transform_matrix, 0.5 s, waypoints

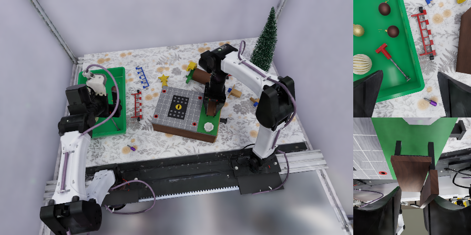R 220 -130 155, -24 8 -97, -30 -95 -1, 34. L 272 286 198, 77 -20 -61, -23 -97 3, 85. Camera -167 44 881, 46 -3 -89, -11 -99 -2
right matrix: 0.924 -0.297 -0.240 0.220 -0.286 -0.955 0.080 -0.130 -0.253 -0.006 -0.967 0.155; gripper: 0.034
left matrix: 0.600 -0.227 0.767 0.272 -0.117 -0.974 -0.196 0.286 0.792 0.028 -0.610 0.198; gripper: 0.085

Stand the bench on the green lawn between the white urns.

right matrix: 0.905 -0.355 -0.235 0.214 -0.343 -0.935 0.092 -0.131 -0.252 -0.003 -0.968 0.143; gripper: 0.000
left matrix: 0.599 -0.227 0.768 0.272 -0.117 -0.973 -0.197 0.286 0.792 0.028 -0.610 0.199
